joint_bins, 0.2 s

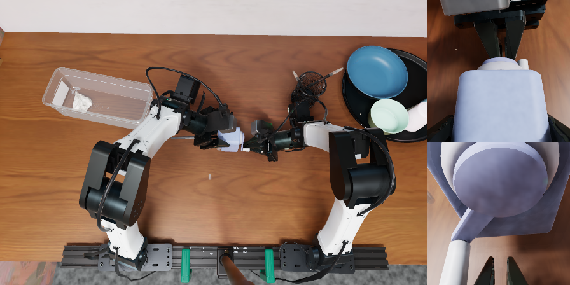R joints 8 118 56 -20 -63 -71, 319 -63 34, -3 89 -45, 99 -5 -15, 7. L joints -20 110 71 -35 48 65, 330 3 102, -5 -76 -65, -100 5 2, 57. Camera 32 43 895, 33 0 -94, 1 -100 1

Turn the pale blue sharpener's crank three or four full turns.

129 109 113 127 128 126 19 128 128 128 128 128 128 44
